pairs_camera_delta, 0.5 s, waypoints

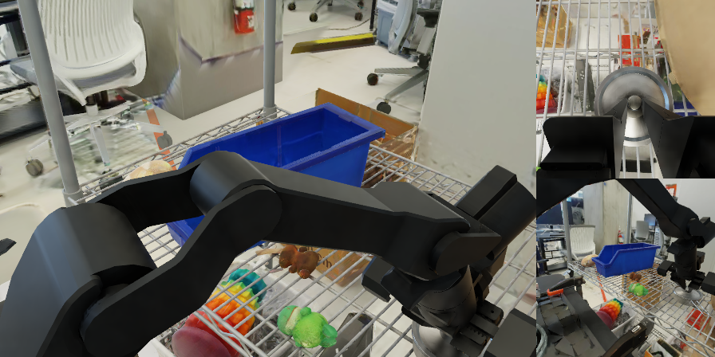R 214 171 590, 38 52 77, 69 39 -61, 14. Camera 509, 0 -84 -54

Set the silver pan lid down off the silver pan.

position x=-4 y=-26 z=+2 rotation rx=+0.6 ry=+1.2 rz=-0.8 grip=-14
